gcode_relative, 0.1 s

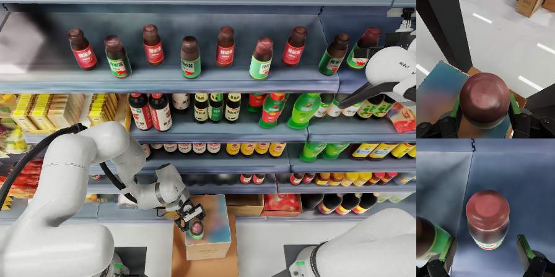R 577 -495 403, 75 8 -66, 10 -100 -2, 81. L 212 48 -316, -61 -42 -68, -58 81 2, 58. Camera -119 24 1025, 52 -2 -85, -1 -100 2

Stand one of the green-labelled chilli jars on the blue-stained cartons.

T1 G91 G1 X2.4 Y0.5 Z-0.3 A-0.1 B-0.2 C-0.2 S81.3
T2 G91 G1 X0.0 Y0.3 Z-0.7 A0.0 B0.0 C0.0 S39.8
